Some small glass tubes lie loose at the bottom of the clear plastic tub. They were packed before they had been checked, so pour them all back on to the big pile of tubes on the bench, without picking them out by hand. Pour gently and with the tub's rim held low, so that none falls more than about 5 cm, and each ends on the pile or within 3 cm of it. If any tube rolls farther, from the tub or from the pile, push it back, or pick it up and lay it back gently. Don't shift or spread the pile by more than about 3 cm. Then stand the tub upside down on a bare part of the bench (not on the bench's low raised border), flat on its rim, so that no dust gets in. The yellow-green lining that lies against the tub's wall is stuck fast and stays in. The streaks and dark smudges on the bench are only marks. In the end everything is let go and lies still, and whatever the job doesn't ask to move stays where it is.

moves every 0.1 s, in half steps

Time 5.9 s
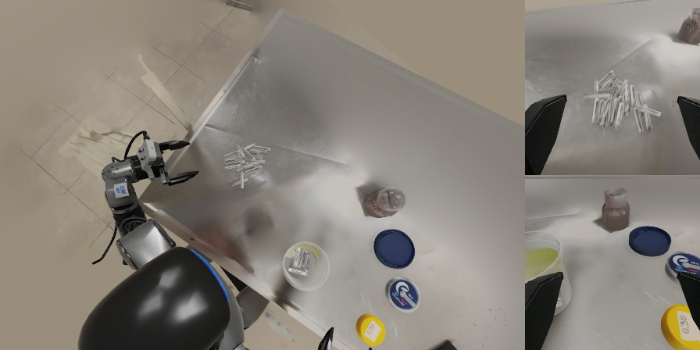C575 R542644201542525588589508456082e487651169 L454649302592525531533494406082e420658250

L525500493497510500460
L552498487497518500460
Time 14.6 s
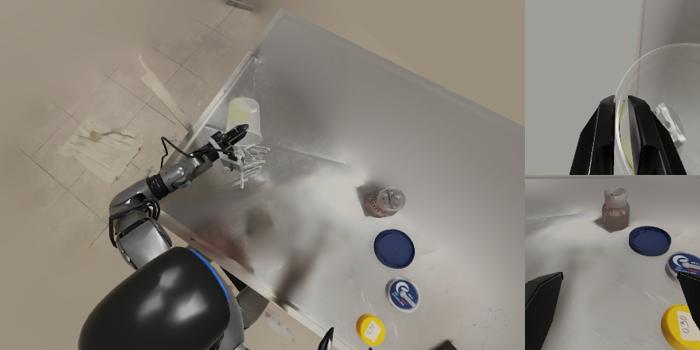C575 R542644201542525588589508456082e487651169 L489653327577506563497600495009e416647272

L502502483513500498492
L502504486511500499492
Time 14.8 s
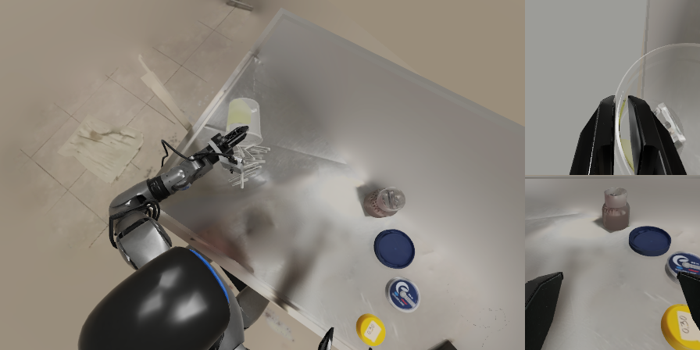C575 R542644201542525588589508456082e487651169 L489653326577503563497600499009e416648271

L502504486511500499492
L501504484511500499492
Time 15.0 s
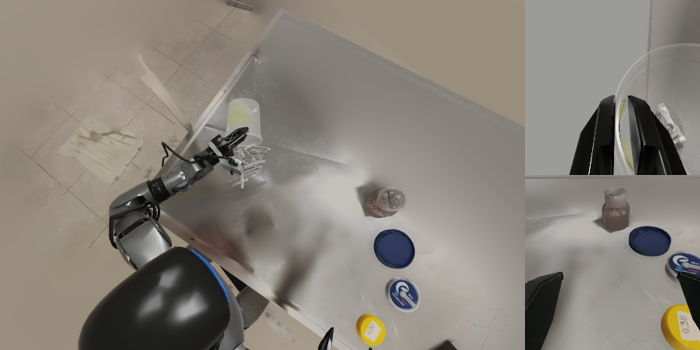C575 R542644201542525588589508456082e487651169 L489653325577500563497600503009e416648271

L501504484510500501492
L502502486508500500492
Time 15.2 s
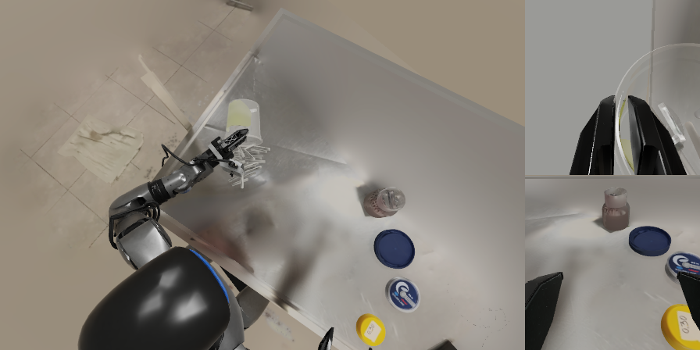C575 R542644201542525588589508456082e487651169 L489653324577499563497600506009e416648270

L502502486508500500492
L502504486508500500492
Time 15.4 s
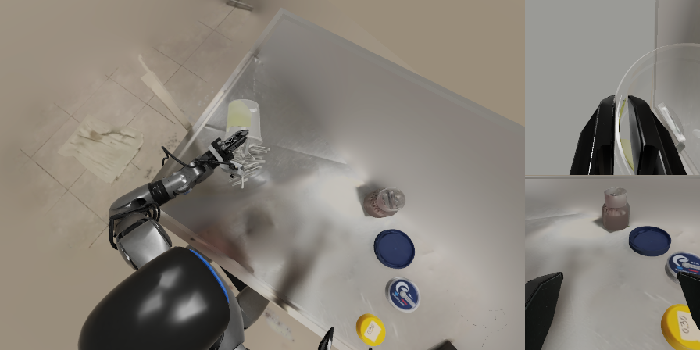C575 R542644201542525588589508456082e487651169 L489653323577496563497600509009e416649270

L501504487508500500492
L501506487508500500492
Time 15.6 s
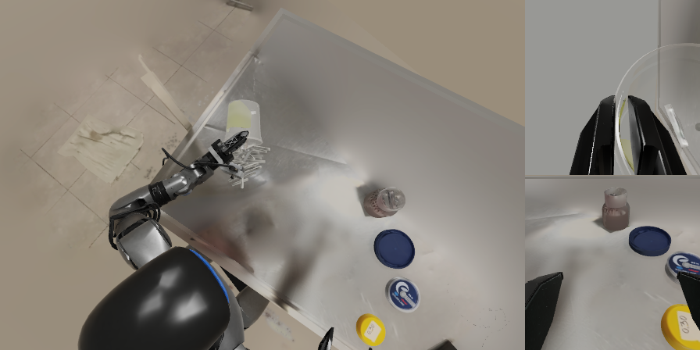C575 R542644201542525588589508456082e487651169 L489652322578494563497599513009e416649269

L501506487508500500492
L499508486508500500492
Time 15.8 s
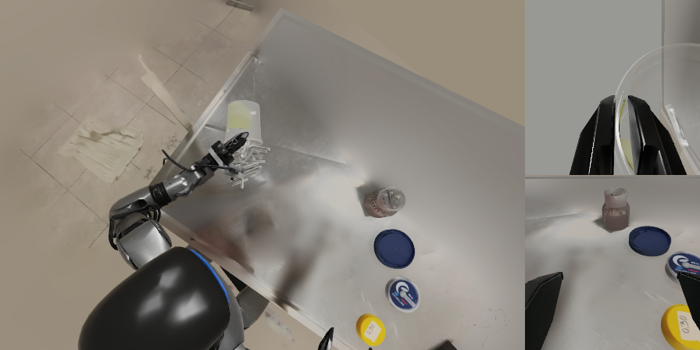C575 R542644201542525588589508456082e487651169 L489652321578492563498599516009e416649269

L501506487511500499492
L501504490513500501492
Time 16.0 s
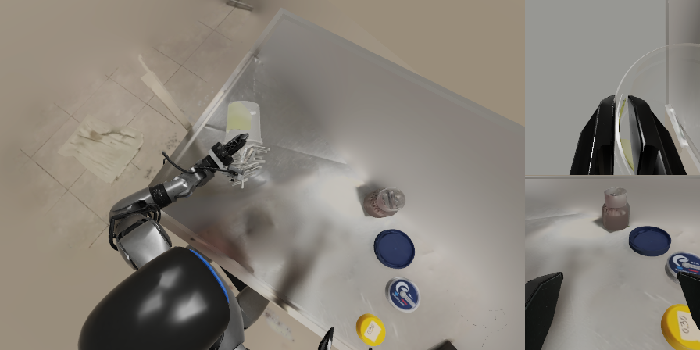C575 R542644201542525588589508456082e487651169 L489652320578490562498598520009e416650268

L501504493513498501492
L501502493514498499492
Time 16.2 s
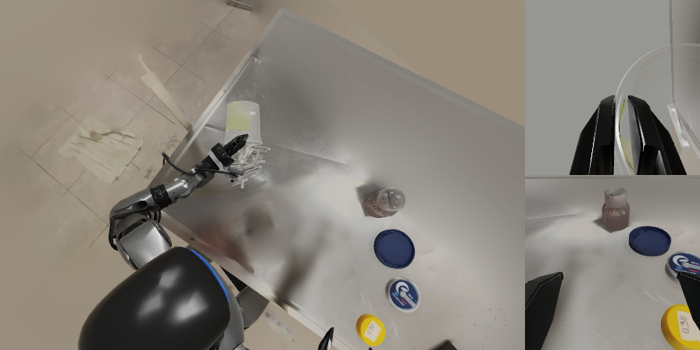C575 R542644201542525588589508456082e487651169 L489652320577487562497597524009e416650268

L502502491517500499492
L502502491518500500492
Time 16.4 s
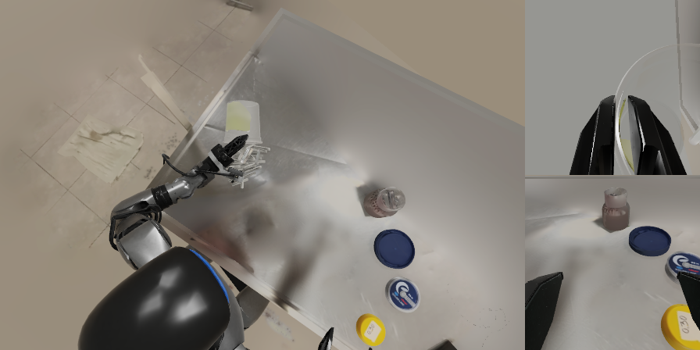C575 R542644201542525588589508456082e487651169 L488652320577483561497596529009e416651268

L502502491517500499492
L502502491517500499492
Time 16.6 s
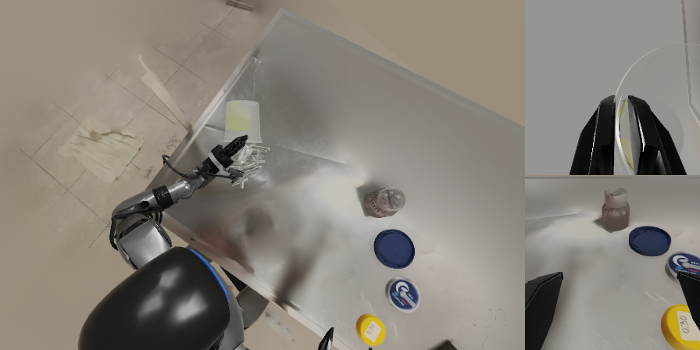C575 R542644201542525588589508456082e487651169 L488652319577480560497594535009e417651268

L504504493510500498492
L503504494
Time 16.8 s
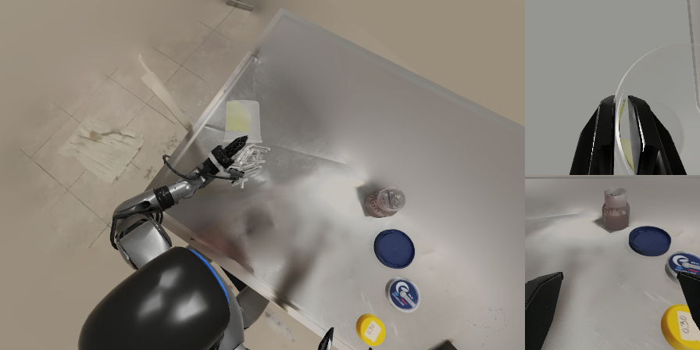C575 R542644201542525588589508456082e487651169 L489652319577478559498593538009e417651268

L503504497
L503504497
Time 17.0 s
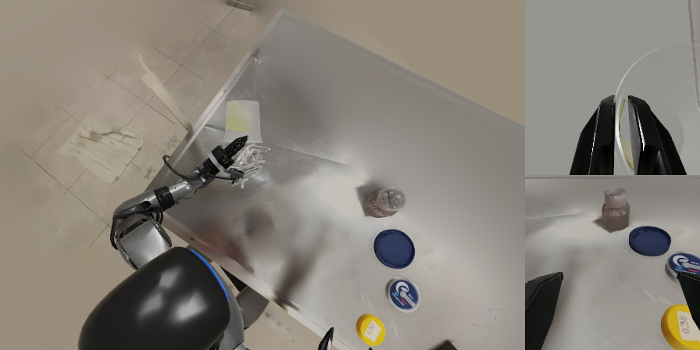C575 R542644201542525588589508456082e487651169 L488652319577477559498592538009e417652267

L503504497
L504504496
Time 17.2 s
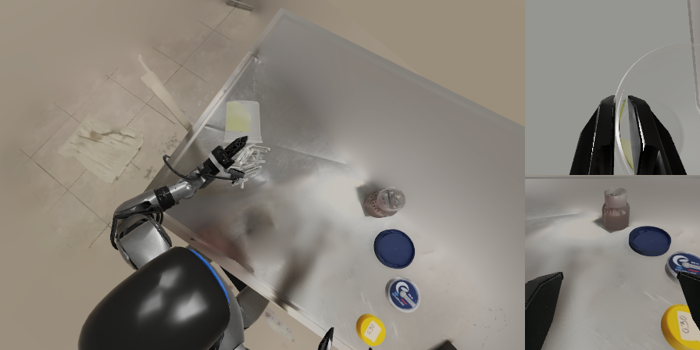C575 R542644201542525588589508456082e487651169 L489652319577478559498593538009e418652267

L503502497
hold
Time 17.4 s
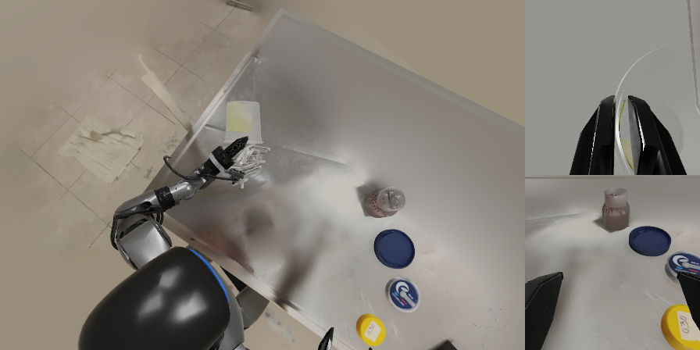C575 R542644201542525588589508456082e487651169 L489652319577478559498593538009e418652267

hold
hold
L506484487497506500492
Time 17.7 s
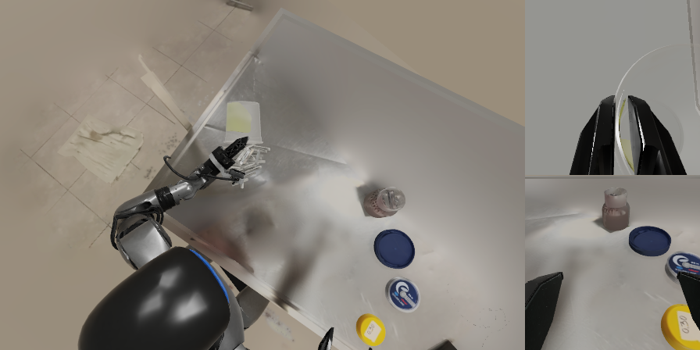C575 R542644201542525588589508456082e487651169 L489652318577478559498593537009e417652267

L514468475494510500492
L536466436483526504492
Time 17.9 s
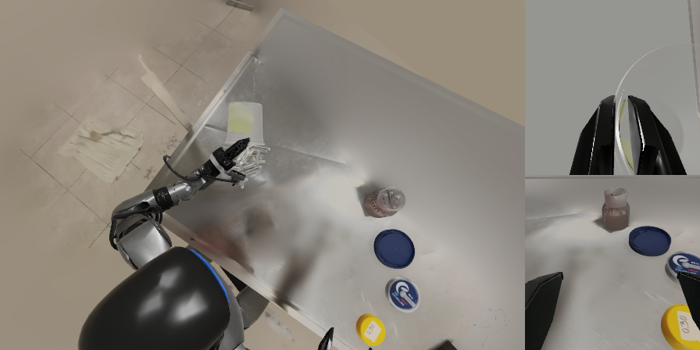C575 R542644201542525588589508456082e487651169 L491649315580479557499593536009e416651267

Re489488485 L556472405473538503492
Re488486481 L567486380468550506492
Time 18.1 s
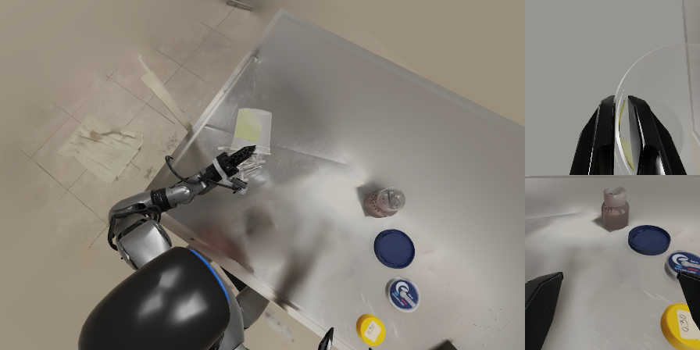C575 R542644201542525587589508455082e486651168 L496646307586484548502596529009e416650268

L570498375465554509492
R500496503 L566508373467554513492
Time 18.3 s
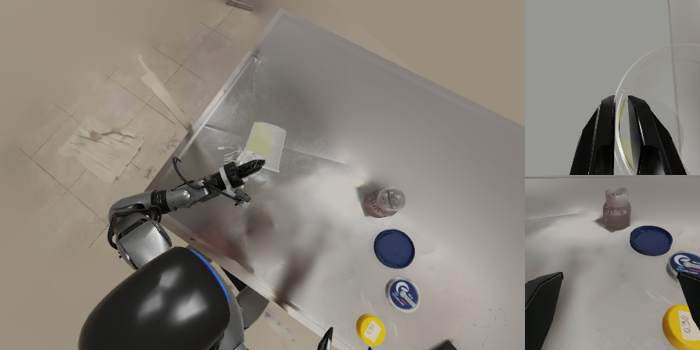C575 R542644201541525588589508456082e485650167 L501646299592489539503598521009e416650268

L564512372465554515492
L557520371467556519492
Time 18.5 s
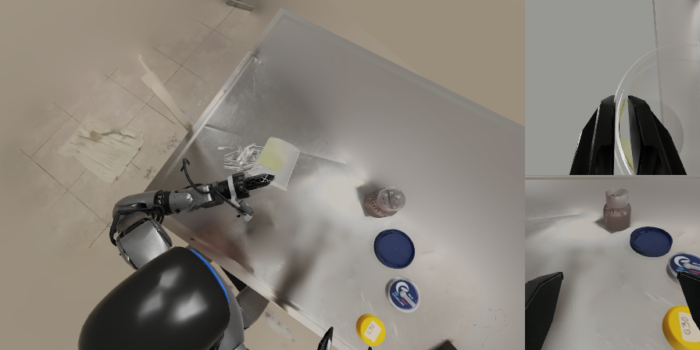C575 R542644201541524588589508456082e486650167 L508647286598497521501600510009e419651270

L553526367468558520492
Re491488486 L545538363473558521492
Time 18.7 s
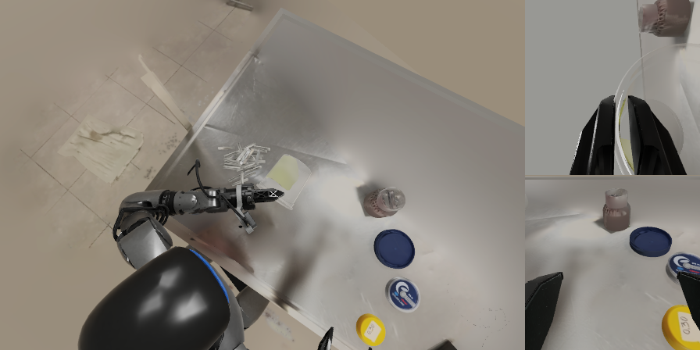C575 R542644201541525588589508456082e485649167 L513648276600503504497600502009e422652272

Re491488486 L538546359474558523492
L524556381481548518492
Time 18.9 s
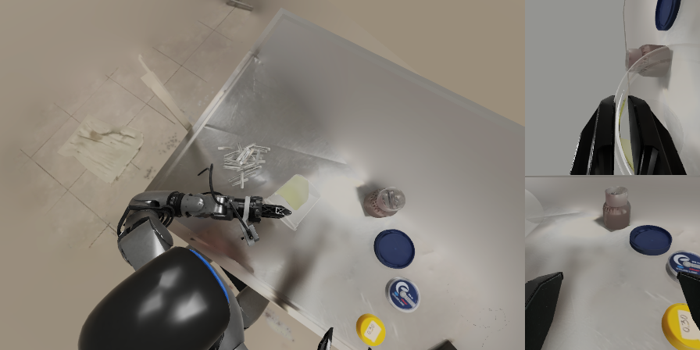C575 R542644201541525588589508456082e484648166 L517652264599508488492600497009e426654273

L510562402488538513492
L501552439493524507492
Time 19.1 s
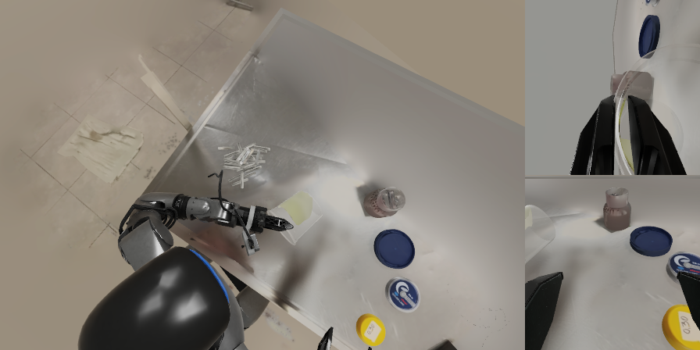C575 R542644201541525588590508456082e484648166 L518657257597511478488599494009e428655272

L500534465497514503492
L496516483499506501524
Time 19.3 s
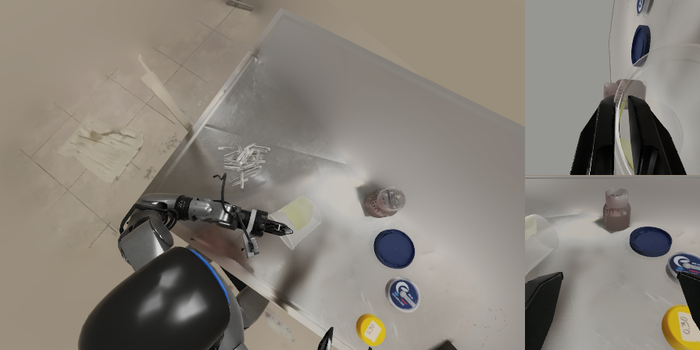C575 R542644201541525588589508456082e484648166 L518659255596512475486599495011e428655272

L499506489497504500524
L498502490497504500517
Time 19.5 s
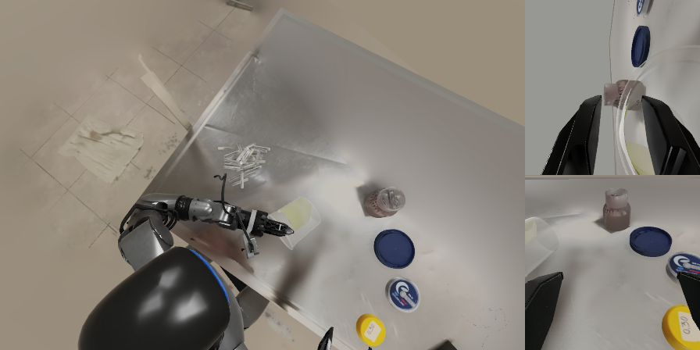C575 R542644201541525588589508456082e484648165 L518660255596511475487599495030e428655272

L498502490
L500502492
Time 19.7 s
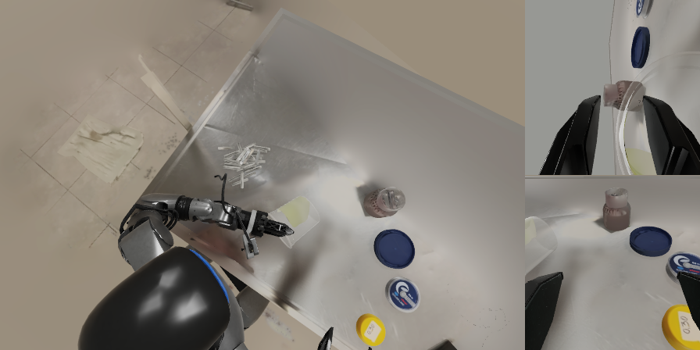C575 R542644201541525588589508456082e484648165 L518660255596511474487599495031e428655272

L498502493
L498502493
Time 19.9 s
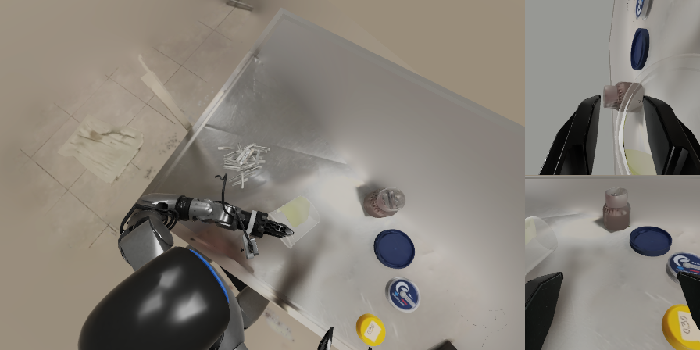C575 R542644201541525588589508456082e484648165 L517660254596511474487599495031e428655272

L478500491
L460498488
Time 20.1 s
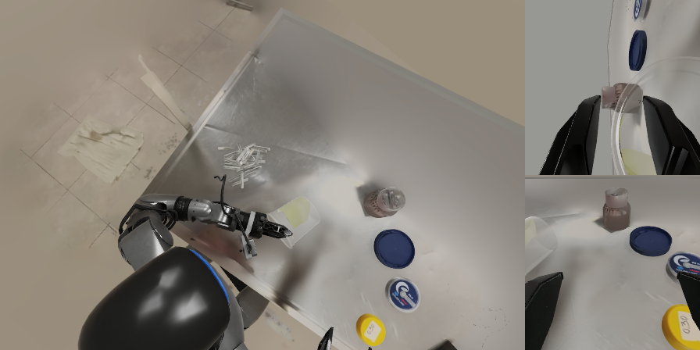C575 R542644201541525588589508456082e484648165 L517660254596512473486599494031e428655272

L448490486
L448486486
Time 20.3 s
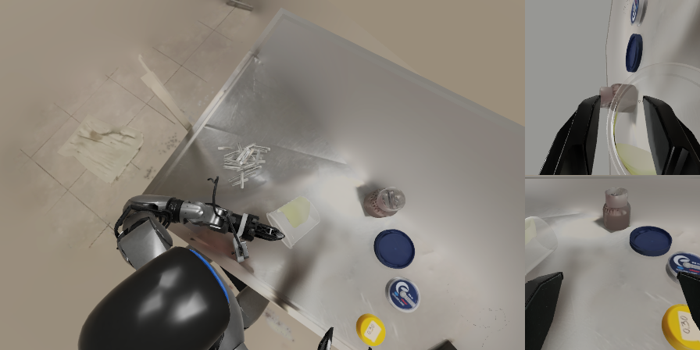C575 R542644201541525588589508456082e484648165 L510660252595513473485599493031e422653270

R499504510493496502500 L453486501496500504500e454472491
R501506520486492501500 L458490513492500512500
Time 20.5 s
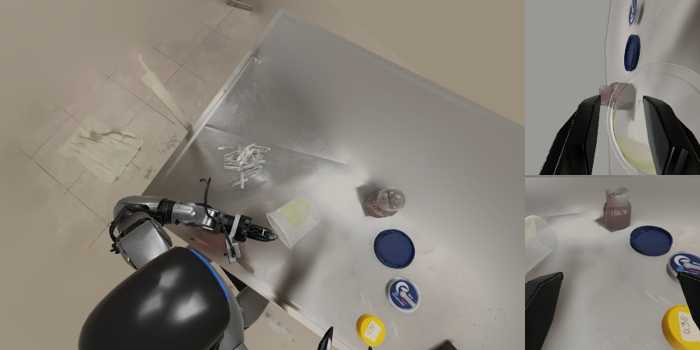C575 R542644202540527588590507457082e485648165 L506660252595514473483598493031e418650270

R498514541473482503460 L455492532482502526494
R499520555465474503460 L446496545474502538494
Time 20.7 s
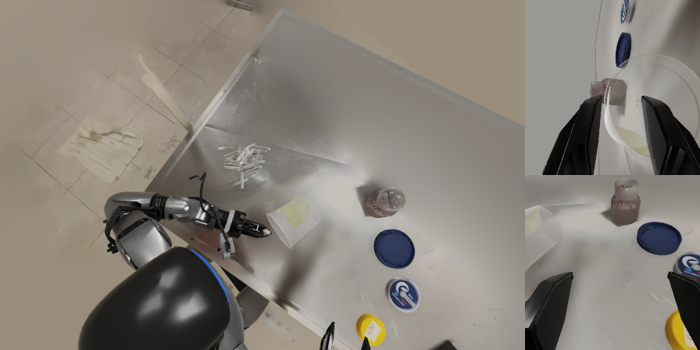C575 R542645206533534588593504463059e489646163 L502660256593522472474596489027e414645272

R495528571462468506460 L455500556466500547500
R494534575464466508476 L471502562464500549500
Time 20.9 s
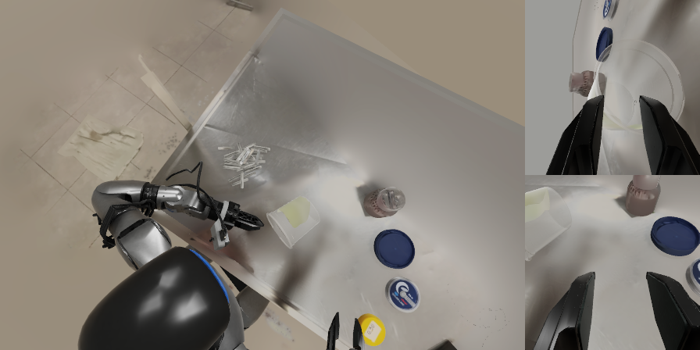C575 R542647212523545586596501474032e496643161 L497661260589534468459589480026e412637277

R491540578467462510489e589468500 L491508567464500549500
R491544578469458510500e593466514 L502516572466498550500
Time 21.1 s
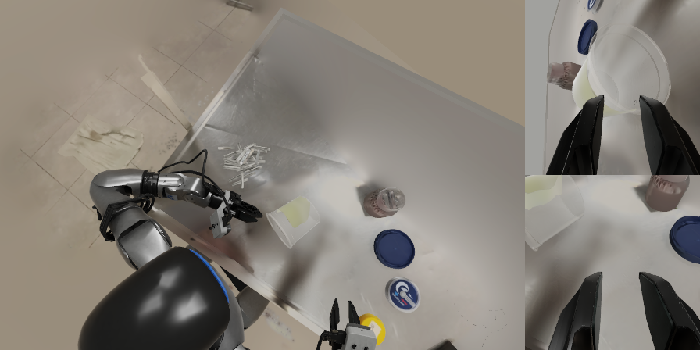C575 R541649217514552584599500483026e502641161 L497661264584541465449582475026e414633280

R489550581474456511500 L518522570466498553500
R486552584478452512500 L525532565465498557500
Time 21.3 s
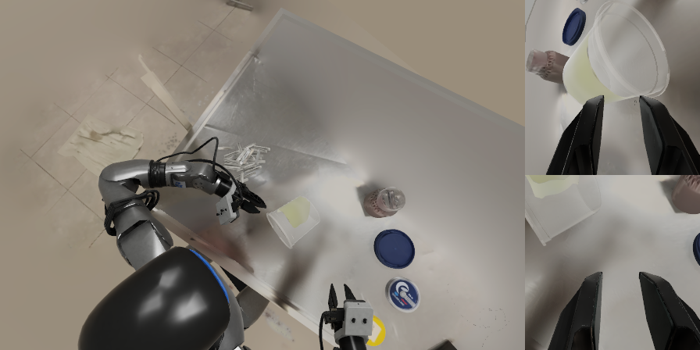C575 R540653226497561580600503501026e513638164 L500662272576551459436569468026e420633285

R487558580479448508500 L536540559465496560500
R487562577482446505500 L538548553465494563500
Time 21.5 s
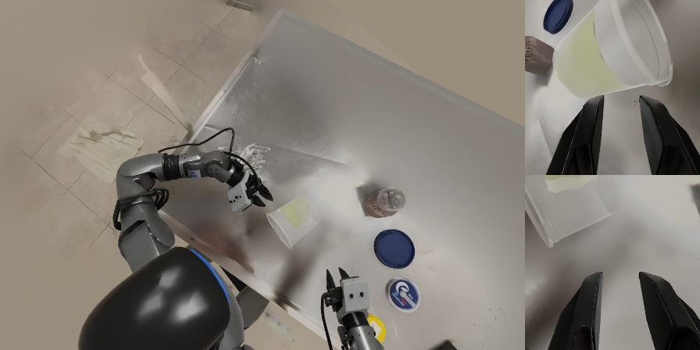C575 R539657234483564575598506517026e520636170 L504665276566558453425554462026e428636289

R484566572485442502500 L543548544468494560500
R484566569487440499500 L544544537472494558500
